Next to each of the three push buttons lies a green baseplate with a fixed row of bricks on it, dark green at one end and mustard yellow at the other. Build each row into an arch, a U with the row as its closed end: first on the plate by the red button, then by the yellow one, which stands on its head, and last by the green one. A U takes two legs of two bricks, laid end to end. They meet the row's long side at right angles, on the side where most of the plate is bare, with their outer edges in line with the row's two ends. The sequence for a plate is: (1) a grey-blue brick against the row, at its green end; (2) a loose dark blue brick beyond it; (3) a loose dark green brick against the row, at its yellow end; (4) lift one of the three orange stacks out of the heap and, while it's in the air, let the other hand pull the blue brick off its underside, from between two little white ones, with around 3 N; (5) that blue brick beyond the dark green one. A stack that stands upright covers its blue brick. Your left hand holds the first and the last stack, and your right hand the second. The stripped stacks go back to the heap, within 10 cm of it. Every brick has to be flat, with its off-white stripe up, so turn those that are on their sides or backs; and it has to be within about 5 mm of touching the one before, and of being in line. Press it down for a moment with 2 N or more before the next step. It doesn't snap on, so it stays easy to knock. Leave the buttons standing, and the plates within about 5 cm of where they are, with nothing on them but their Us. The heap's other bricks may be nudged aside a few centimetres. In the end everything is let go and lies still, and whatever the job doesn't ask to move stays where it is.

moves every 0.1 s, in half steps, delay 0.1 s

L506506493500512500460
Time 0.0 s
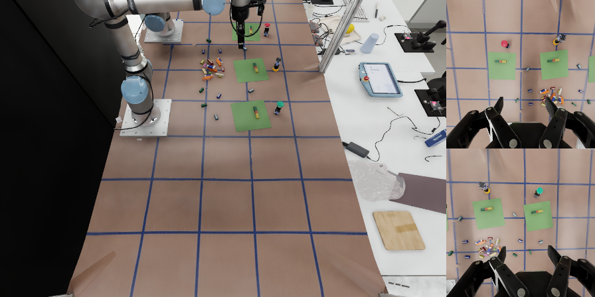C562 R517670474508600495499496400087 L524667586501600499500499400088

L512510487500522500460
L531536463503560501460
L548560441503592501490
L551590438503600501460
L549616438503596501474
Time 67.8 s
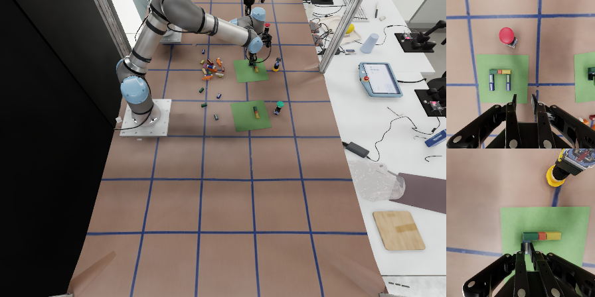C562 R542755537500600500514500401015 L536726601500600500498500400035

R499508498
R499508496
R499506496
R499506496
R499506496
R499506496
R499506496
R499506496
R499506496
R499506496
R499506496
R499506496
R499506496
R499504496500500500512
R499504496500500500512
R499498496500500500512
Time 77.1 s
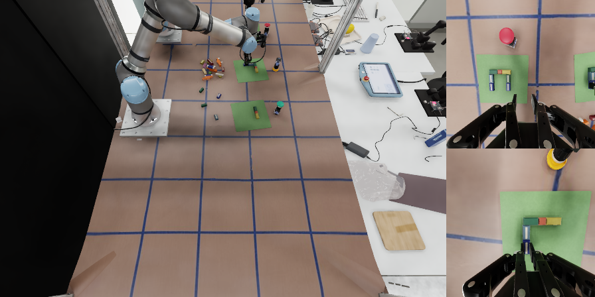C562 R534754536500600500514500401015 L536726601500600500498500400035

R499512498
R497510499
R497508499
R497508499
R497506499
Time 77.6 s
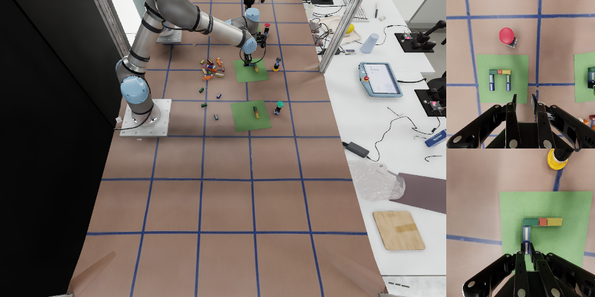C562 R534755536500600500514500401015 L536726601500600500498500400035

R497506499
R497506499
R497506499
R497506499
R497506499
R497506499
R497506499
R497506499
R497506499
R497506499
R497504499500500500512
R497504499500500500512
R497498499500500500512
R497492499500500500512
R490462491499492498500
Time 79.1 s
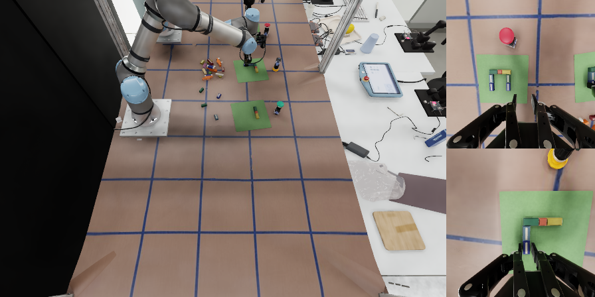C562 R534755536500600500514500401027 L536726601500600500498500400035

R481434484499482498500
R449418462497450497500
R421410438496420495500
R388430415493386494519
R365452395492362495519
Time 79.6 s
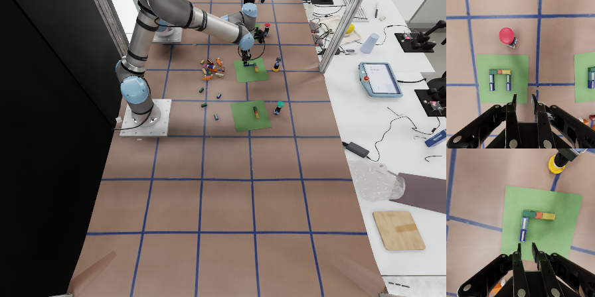C562 R527745531501600499536499407027 L536726601500600500498500400035

R350472384489348494519
R341486377487338494519
R335494373483334496506
R333498371481332496500
R332500370480330497500
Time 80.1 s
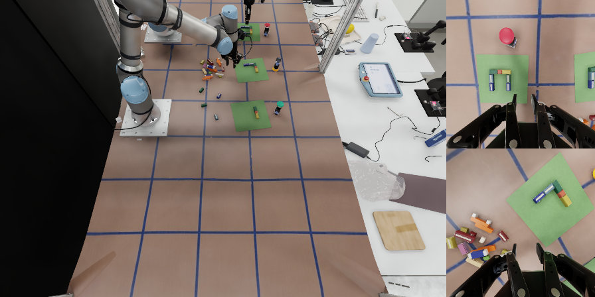C562 R505741514506600496592493462046 L536726601500600500498500400035

R329500368478330500500
R329504368477328500500
R327506367475326501500
R339522376475338503500
R349538385475348503500
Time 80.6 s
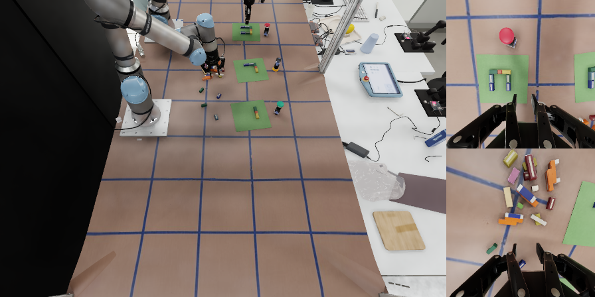C562 R481741495511599493589493544046 L536726601500600500498500400035

R381544409480380503500
R412544433485412501500
R446532459490446502500
R470520477494470500500
R484510487497486499500
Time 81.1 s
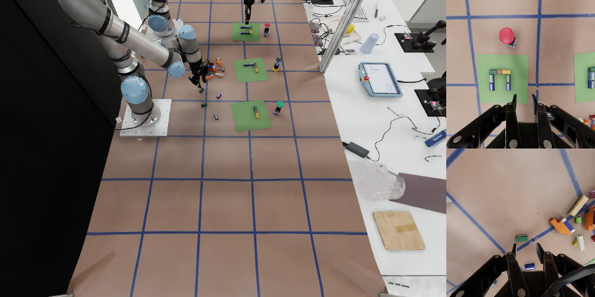C562 R467747484514599491556500583046 L536726601500600500498500400035

R493504494497494499500
R497502497
hold
hold
hold
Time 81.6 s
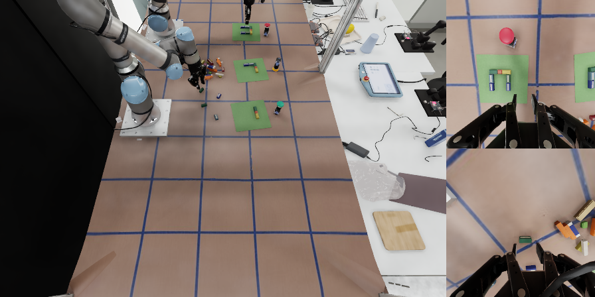C562 R466747484515598490554500584046 L536726601500600500498500400035

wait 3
R496504501
R491506505
R491520505
R493532503
R496542501
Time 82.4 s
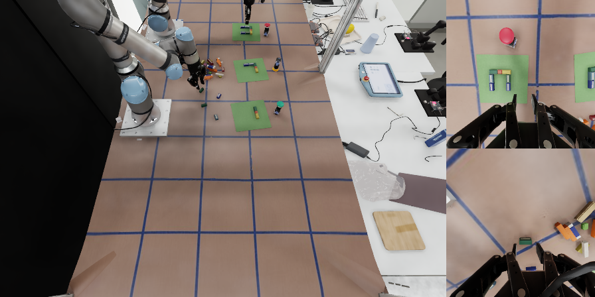C562 R465749484515598490554501584046 L536726601500600500498500400035

R498546501
R498538501
R500528500
R500518500
R500510500
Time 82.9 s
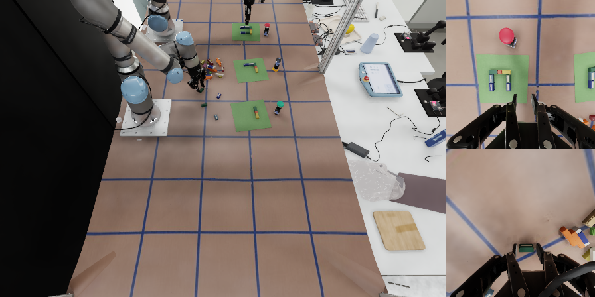C562 R465754484515598490554501584046 L536726601500600500498500400035

R500506500503500501485
R500502500503500501485
R500496500503500501484
R500490500
R502476499510500515500
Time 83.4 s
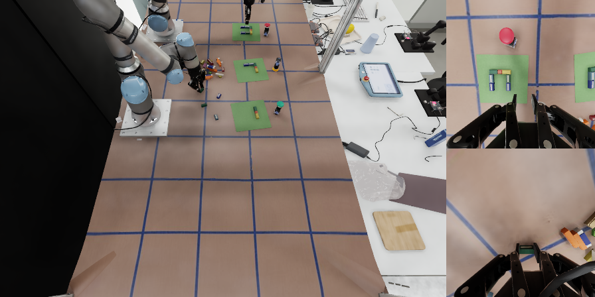C562 R465755484514599491554500584031 L536726601500600500498500400035

R503466497517500528500
R507468497532500550500
R507474497544500569500
R509482496553500582500
R511486496559502591500
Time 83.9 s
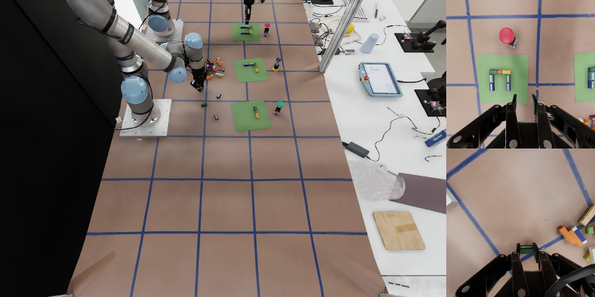C562 R465752484491600504553501585031 L536726601500600500498500400035

R511488496562502594500
R511490496563502596500
R511496496556502584500
R511504496550502573500
R509508496535502551500
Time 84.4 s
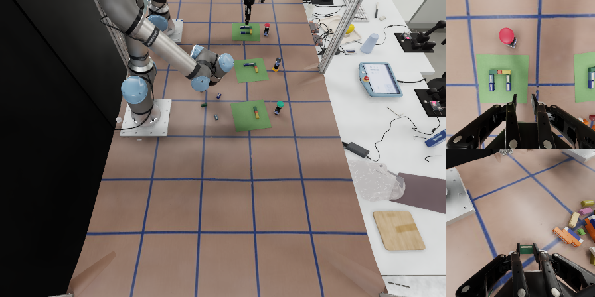C562 R466752483447579532553501585031 L536726601500600500498500400035

R506514498524502534500
R504512499513502518500
R502508499506502510500
R502504499502500506515
R502500499501500502515
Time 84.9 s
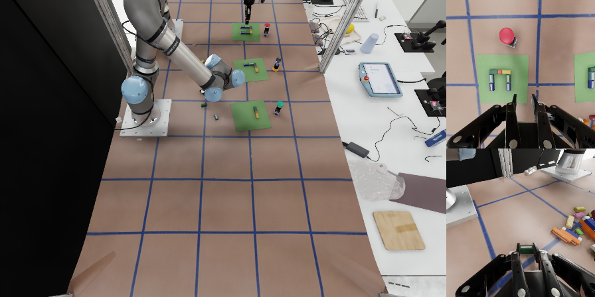C562 R467753483437567540554500584031 L536726601500600500498500400035

R502498499500500500515
R500498500500500500515
R500482500497502499500
R500466500496504500500
R501460497475520497500
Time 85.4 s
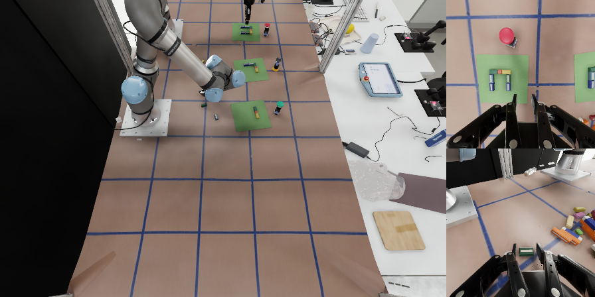C562 R467752483437567540554501584046 L536726601500600500498500400035

R501460497455536496500
R500472496426566492492
R500482496405590487492
R502490495397614482492
R502494495392632475490
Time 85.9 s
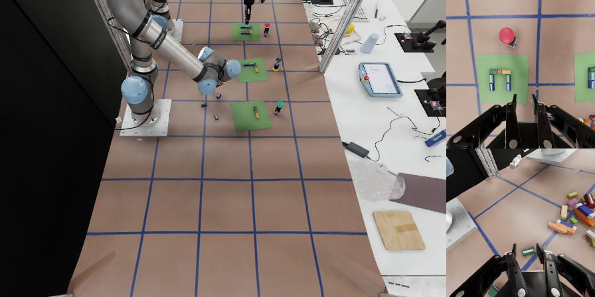C562 R467748482448578534572520567043 L536726601500600500498500400035

R504498494400646468500
R503498492403658460500
R503500492416660453500
R503500492424660448500
R502500495441636452500
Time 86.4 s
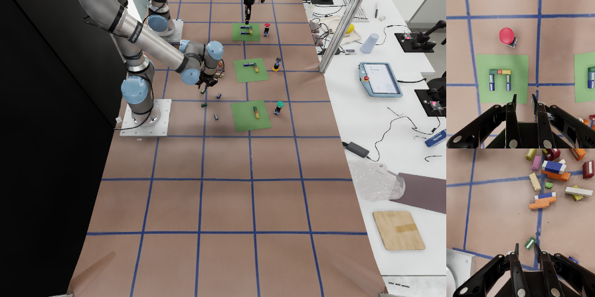C562 R467748481477596514597524494036 L536726601500600500498500400035

R503502497456612457500
R501500497472580466500
R502500499485550478500
R500498500493528488500
R500498500497514493500
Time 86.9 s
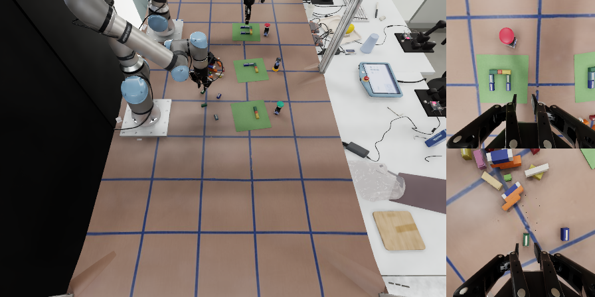C562 R468748481498600501586502449036 L536726601500600500498500400035

R498498501499506496500
hold
hold
hold
hold
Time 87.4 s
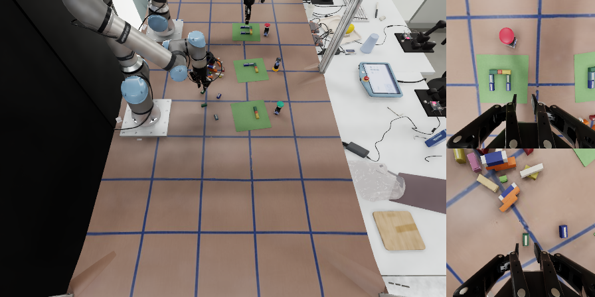C562 R467748481500600500584500446036 L536726601500600500498500400035

hold
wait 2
R503504503
R507508508
R507522508
R509534507
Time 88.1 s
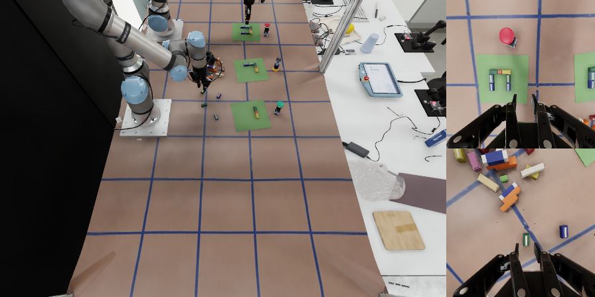C562 R468749481500600500584500447036 L536726601500600500498500400035

R507540506
R503542503
R501534502
R500524500
R500514500500500500478
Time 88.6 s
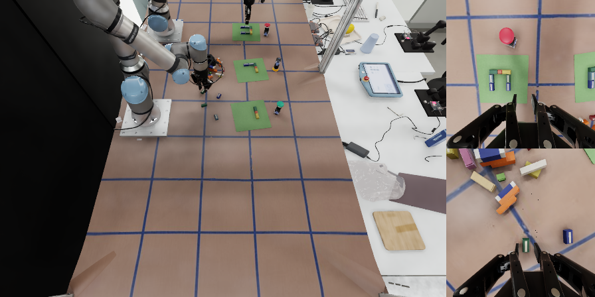C562 R469754482500600500585500447036 L536726601500600500498500400035

R498508501500500500478
R500504500500500500478
hold
R500496500500500500492
R500490500
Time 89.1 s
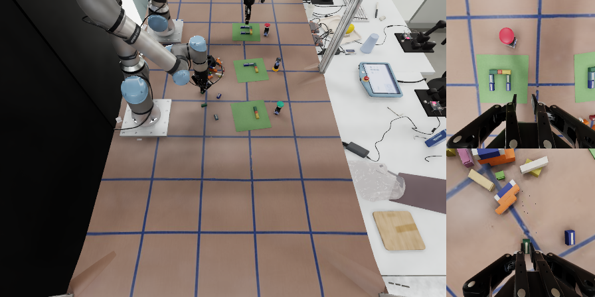C562 R469755482500600500585500447015 L536726601500600500498500400035

R511460506500504500500
R525430514500508500500
R567410536500522500500
R603402555500534500500
R643420576500548500500
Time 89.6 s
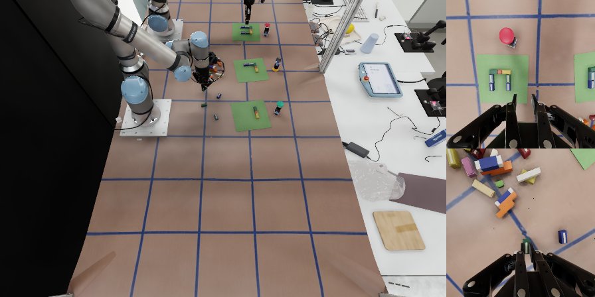C562 R473747484500600500582500442015 L536726601500600500498500400035

R672444590500558500500
R691466600500564500500
R702482607500568500500
R705492610500570500500
R708496613500570500500
